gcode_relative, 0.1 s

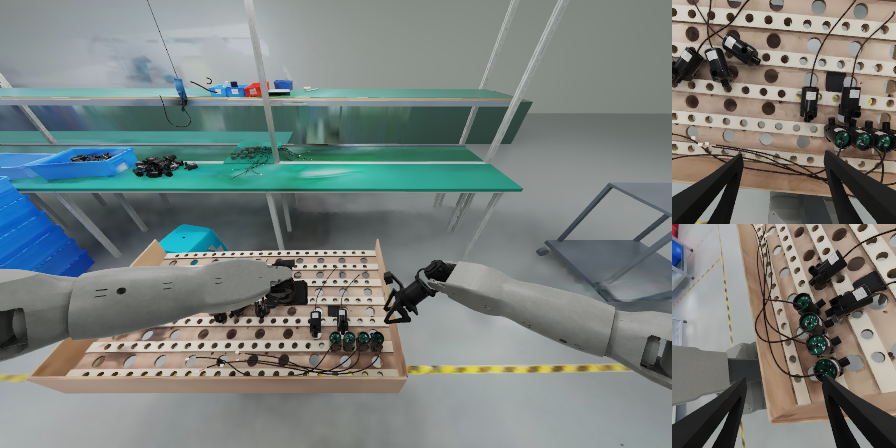R 507 -110 258, -23 68 -69, 84 -23 -50, 65. L 536 205 295, 31 4 -95, 10 -100 -1, 71. Base. Camera 157 59 927, 77 0 -64, 0 -100 0

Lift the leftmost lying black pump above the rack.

T1 G91 G1 X0.0 Y0.0 Z0.0 A0.0 B0.0 C0.0 S66.1
T2 G91 G1 X0.0 Y0.0 Z0.0 A0.0 B0.0 C0.0 S72.5
M100 (base) 4.1 -2.0 0.0
